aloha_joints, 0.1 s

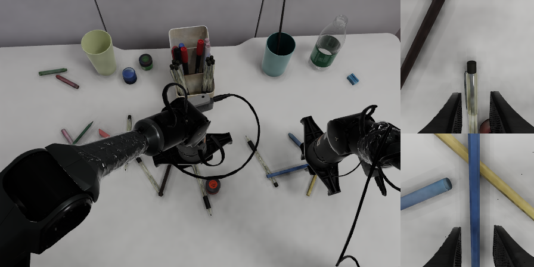R joints 11 96 -42 -2 34 88, 272 -253 49, 10 3 -99, -97 -23 -10, 21. L joints -46 121 -83 2 51 -62, 289 0 49, 3 -5 -100, 26 -97 6, 20. Camera 18 0 838, 39 -2 -92, -4 -100 0
[-0.809, 2.114, -1.452, 0.043, 0.888, -1.081, 0.20, 0.185, 1.677, -0.738, -0.040, 0.591, 1.536, 0.21]

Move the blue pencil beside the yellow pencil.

[-0.806, 2.186, -1.489, 0.046, 0.895, -1.082, 0.21, 0.179, 1.782, -0.780, -0.031, 0.589, 1.525, 0.21]
